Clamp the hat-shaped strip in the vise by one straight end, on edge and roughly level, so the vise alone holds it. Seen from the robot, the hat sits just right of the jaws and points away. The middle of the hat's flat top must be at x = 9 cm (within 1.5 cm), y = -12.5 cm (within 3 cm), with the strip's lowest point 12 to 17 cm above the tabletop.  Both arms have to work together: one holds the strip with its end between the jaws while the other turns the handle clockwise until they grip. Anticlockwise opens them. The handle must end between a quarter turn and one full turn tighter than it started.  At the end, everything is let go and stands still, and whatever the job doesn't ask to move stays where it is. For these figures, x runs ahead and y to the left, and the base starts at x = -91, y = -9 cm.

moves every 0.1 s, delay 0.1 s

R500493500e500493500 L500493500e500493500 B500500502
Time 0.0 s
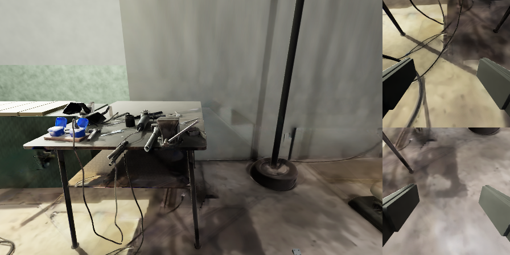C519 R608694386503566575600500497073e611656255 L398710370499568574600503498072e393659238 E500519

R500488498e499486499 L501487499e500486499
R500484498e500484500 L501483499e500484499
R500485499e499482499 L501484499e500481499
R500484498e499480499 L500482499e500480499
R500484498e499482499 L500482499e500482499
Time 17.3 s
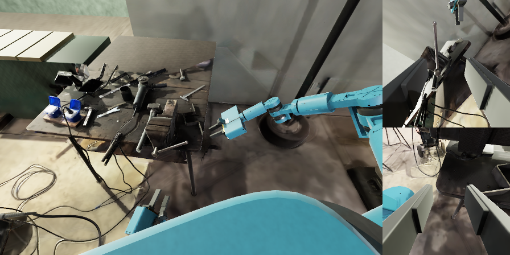C549 R526669392421562497496500600038e632582350 L476667317528500596556581484044e408653188 E480549

B515489514
B515489513
B515489514
B516490513
B516490514
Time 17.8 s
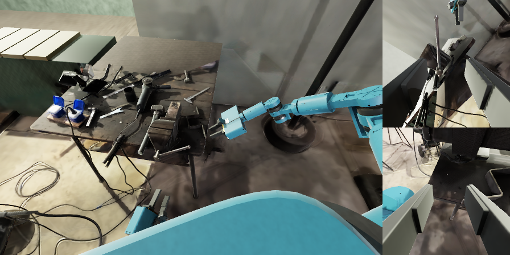C549 R526669392421562497496500600038e632582350 L476667317528500596556581484044e408653188 E480549

B516490514
B516489514
B516489514
B515489514
B515489514
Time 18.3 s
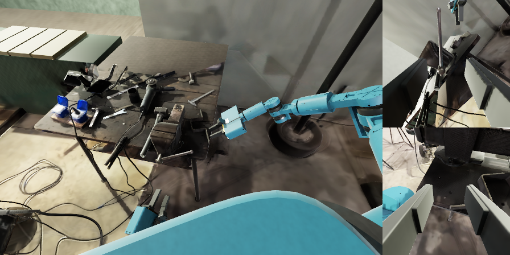C549 R526669392421562497496500600038e632582350 L476667317528500596556581484044e408653188 E480549

B515489514
B516489513
B516489513
B516489513
B516490514
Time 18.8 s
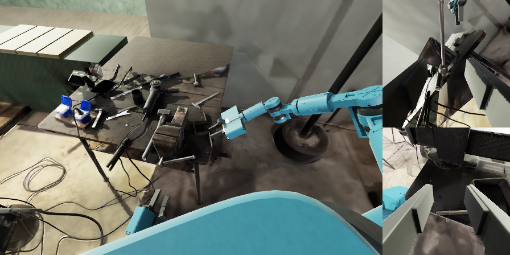C549 R526669392421562497496500600038e632582350 L476667317528500596556581484044e408653188 E480549

B515490514
B515490514
B515490514
B516490514
B516489514
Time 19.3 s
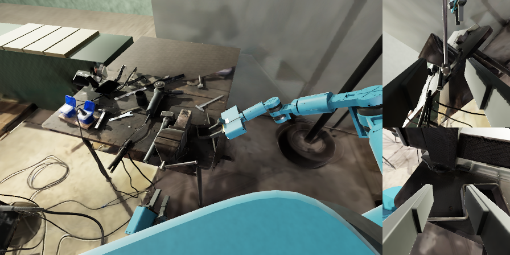C549 R526669392421562497496500600038e632582350 L476667317528500596556581484044e408653188 E480549

B516489513
B516490513
B512493510
B508496506
hold
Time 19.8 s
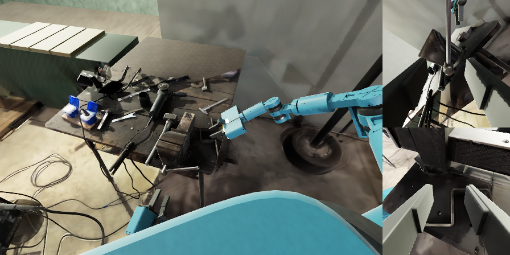C549 R526669392421562497496500600038e632582350 L476667317528500596556581484044e408653188 E480549

hold
hold
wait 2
R499507501500500500493
R498514501500499500493
R497523501
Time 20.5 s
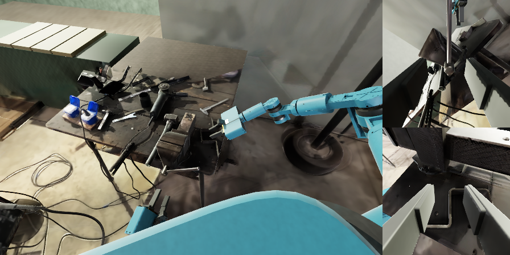C549 R526672392422562496495500600032e631585350 L476667317528500596556581484044e408653188 E480549

R496530502e485531494
R496526500e488529492
R497520499
R498517500
R498516500
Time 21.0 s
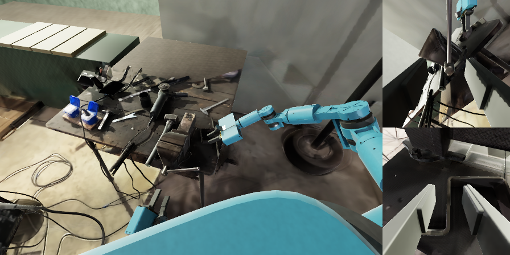C549 R525684393422562496495500600032e625595348 L476667317528500596556581484044e408653188 E480549

R498512499
R499508499e495512495
R499504500e498509495
hold
hold
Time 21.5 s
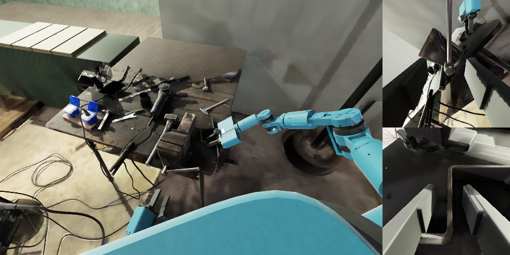C549 R524688393422562496495500600032e623600346 L476667317528500596556581484044e408653188 E480549

hold
hold
R500499500500499500469
R500499500500499500469
R500500500500500500481
hold
